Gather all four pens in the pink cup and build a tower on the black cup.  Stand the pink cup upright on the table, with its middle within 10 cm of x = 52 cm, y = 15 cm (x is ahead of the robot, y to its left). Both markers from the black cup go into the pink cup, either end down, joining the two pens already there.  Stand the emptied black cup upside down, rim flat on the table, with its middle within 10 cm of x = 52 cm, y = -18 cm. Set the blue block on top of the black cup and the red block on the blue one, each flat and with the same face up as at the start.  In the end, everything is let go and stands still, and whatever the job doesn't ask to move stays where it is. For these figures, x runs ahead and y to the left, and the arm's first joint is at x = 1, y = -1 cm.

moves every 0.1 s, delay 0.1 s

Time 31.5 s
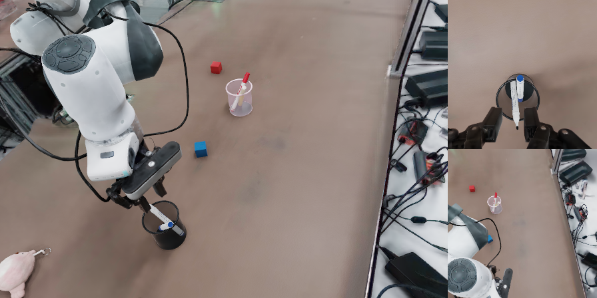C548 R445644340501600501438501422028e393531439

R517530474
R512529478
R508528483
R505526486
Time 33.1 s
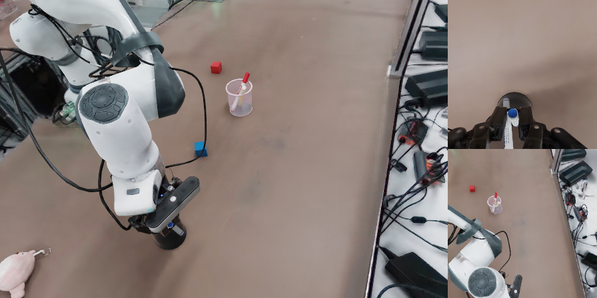C548 R449659334500600500437499423012e400539432

R500499502501499500488
R500499502501500500488
R502491501501500500488
R505483499
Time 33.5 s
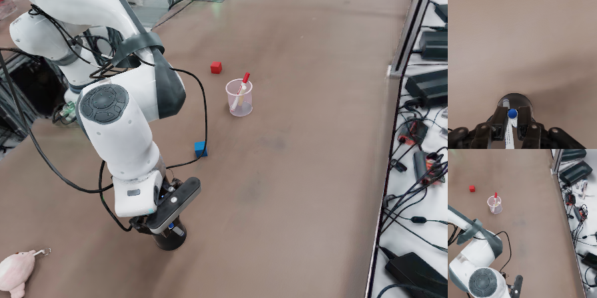C548 R450659333500600500437500422012e400540431

R513466492
R519452485
R524441480
R526437475
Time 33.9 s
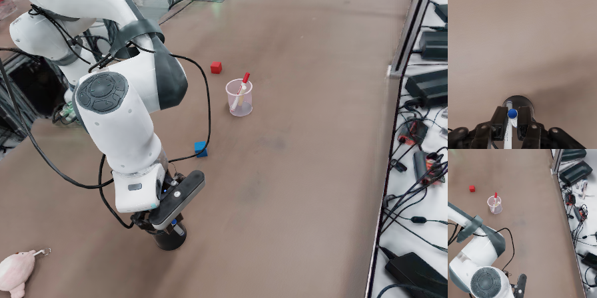C548 R455647331501600501438501421012e400540431

R526441480
R526448485499503502490
R525465514497506500490
R523477541495509499490
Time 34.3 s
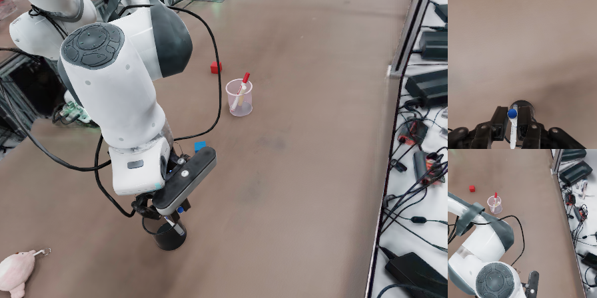C548 R464630327503600500438502421012e401540431

R521485567493511498490
R517485585492511497490
R509482596492511497490
R503481601492511496490
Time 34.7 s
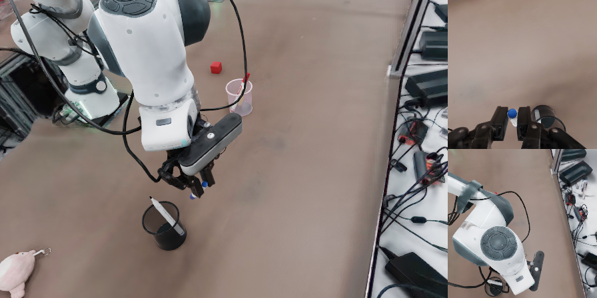C548 R477627344507600494431501428012e398533441

R500481600492511495490
R500482598492511495490
R501484597491510495490
R504484596491510494490
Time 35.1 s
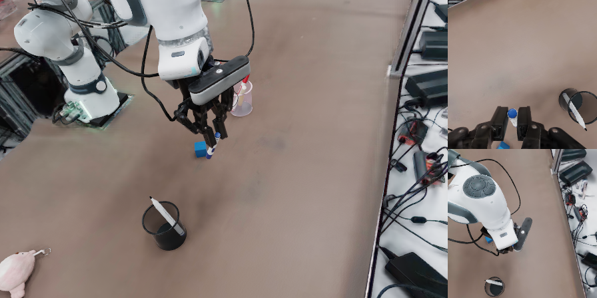C548 R482621371510599487424500436012e387522456

R506485594491509494490
R507486593491509493490
R508487590491509493490
R509489589491509493490
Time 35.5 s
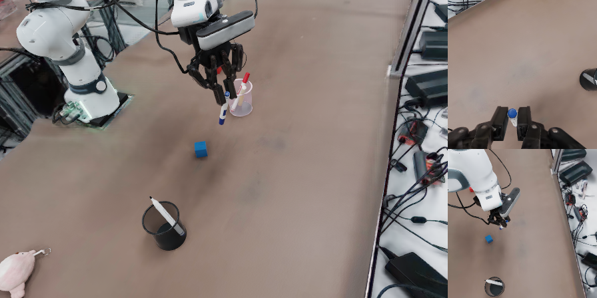C548 R489616398514597479418499443012e377517465

R509492587491509493490
R510494586490510492490
R511499584490510492490
R511503583490509492490
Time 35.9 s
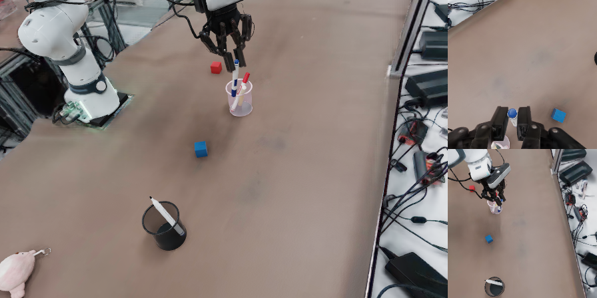C548 R496615425517594471412501452012e372516470

R510507575491508493490
R508510567491508493490
R504511549492506495490
R502511536493505496490
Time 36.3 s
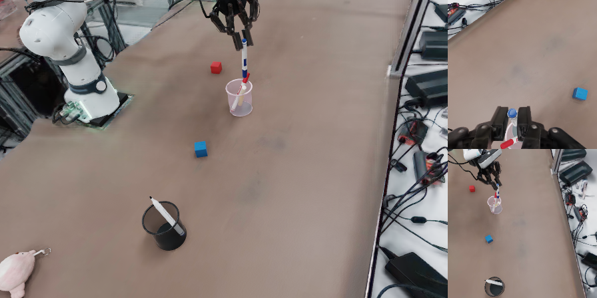C548 R501617449520591464409504459012e373516474

R499508517494503498490
R497505505495502499490
R496501498495502499490
R496499496495501499490
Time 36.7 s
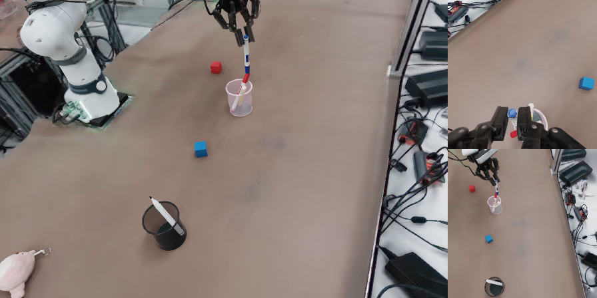C548 R501619454520591463408504461012e374516475

R496498496495501499490
R496498496496501499490
R496499498497501499490
R497500500
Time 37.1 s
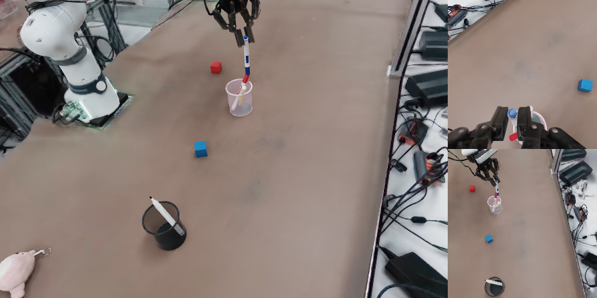C548 R501619453521589460408504462012e374516475

R497500500
R496501500
R496500499
R497500499
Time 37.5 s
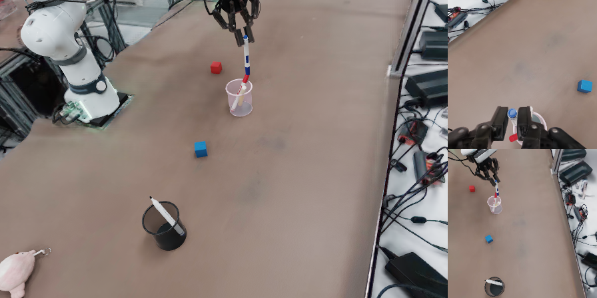C548 R501619453520589459408504462012e374516475

R498499499
R499498500
R499498500
R499498501
R499498501
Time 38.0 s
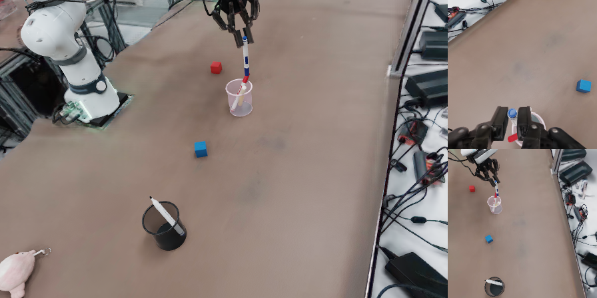C548 R500619453520589459408504462012e374516475

hold
hold
hold
hold
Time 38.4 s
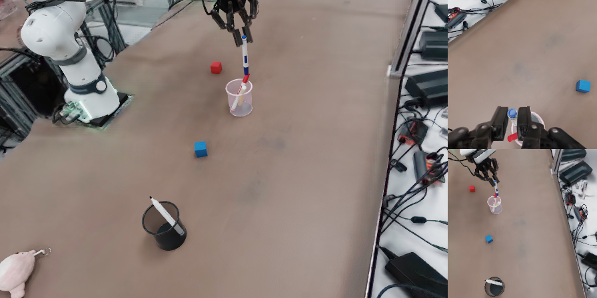C548 R500619453521589459408504462012e373516475

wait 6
R501509500
R501517501
R501527502
R503533502
